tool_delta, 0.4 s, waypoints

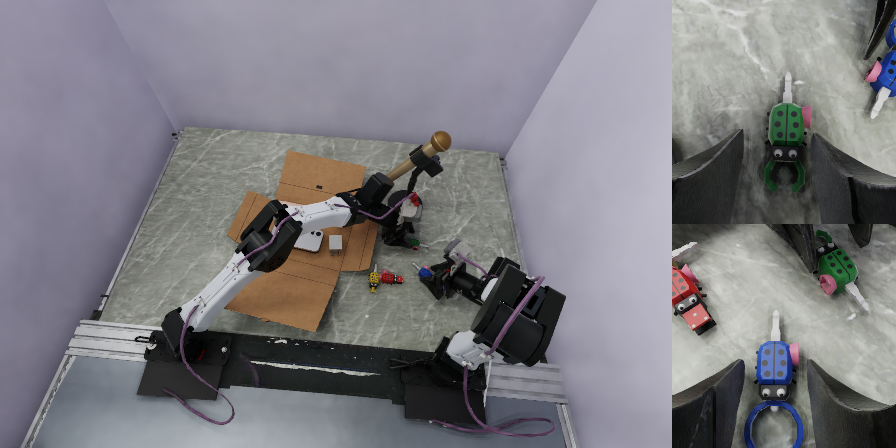R 274 900 401, -66 37 65, 71 2 70, 47. L 236 898 513, 88 41 -23, -26 0 -97, 49. Camera 924, 2 85 53, 100 -2 0

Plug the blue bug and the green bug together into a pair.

R499503504499499498501 L499506503497500501501
